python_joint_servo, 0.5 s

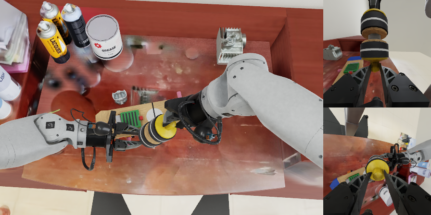R joints -115 60 121 -110 22 -48 24, 346 -21 266, -3 53 -85, -1 85 53, 38. L joints 156 33 -115 -107 -81 -36 -38, 341 51 147, 5 -98 -21, -100 -6 1, 22. Camera 103 -12 972, 38 2 -93, 6 -100 0
right.servo_j([-2.007, 1.041, 2.113, -1.923, 0.385, -0.831, 0.419])
right.gripper.move(0.038)
left.servo_j([2.728, 0.567, -2.013, -1.876, -1.407, -0.632, -0.665])
left.gripper.move(0.022)

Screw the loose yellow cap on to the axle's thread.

right.servo_j([-2.007, 1.041, 2.113, -1.923, 0.386, -0.830, 0.419])
right.gripper.move(0.027)
left.gripper.move(0.000)
